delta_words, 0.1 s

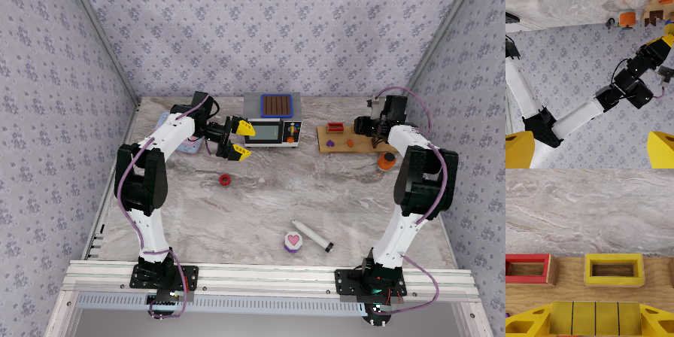R 386 799 674, -7 70 71, 100 8 2, 45. L -28 699 526, 95 28 -16, 17 -3 98, 69. Camera 906, -2 85 53, 100 2 0

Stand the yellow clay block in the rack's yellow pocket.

R left 2 down 3 near 1 tipnear 1 ccw 1 tipleft 1 close 12 L right 0 open 1
